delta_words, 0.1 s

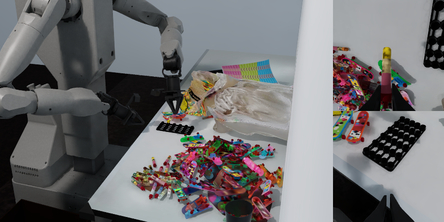R -112 858 1768, 78 58 23, 28 0 -96, 5. L 38 777 1710, 7 92 -39, 41 33 85, 13. Camera 903, 0 41 91, 100 0 0

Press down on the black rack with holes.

R right 6 down 1 away 2 tipleft 1 close 1 L right 18 down 1 away 24 tipnear 1 cw 6 tipright 8 close 7
